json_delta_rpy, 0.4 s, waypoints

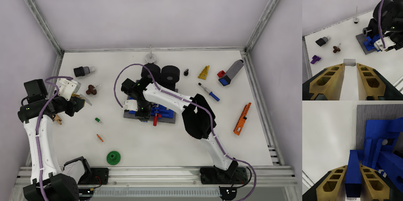R 267 44 70, -2 1 -100, 99 -15 -2, 18. L 264 303 245, 63 -38 -67, -52 -85 0, 25. Camera -159 -4 966, 49 2 -87, 0 -100 -2

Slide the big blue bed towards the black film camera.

{"right": {"position": {"x": -4.6, "y": 3.3, "z": 1.1}, "rotation": {"roll": 0.1, "pitch": 0.5, "yaw": 0.0}, "grip": 0.34}, "left": {"rotation": {"roll": 0.0, "pitch": 0.1, "yaw": 0.0}, "grip": 0.00}}
